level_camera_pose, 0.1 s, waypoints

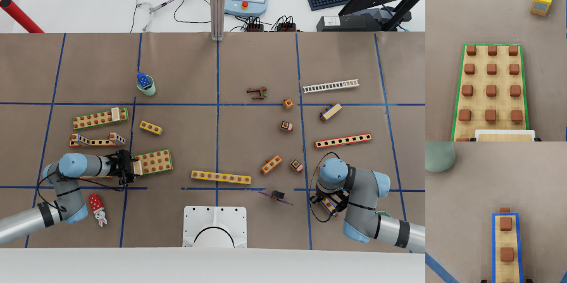R 437 1081 20, 21 94 -27, -80 0 -60, 45. L -352 1061 144, 41 91 7, 19 -1 -98, 63. Camera 1103, -2 97 24, 100 2 0
R609770255521594473420500440045 L412765286541591507519499402063

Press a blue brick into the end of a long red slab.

R609771255521594473420500440034 L412765286542590508520499402023
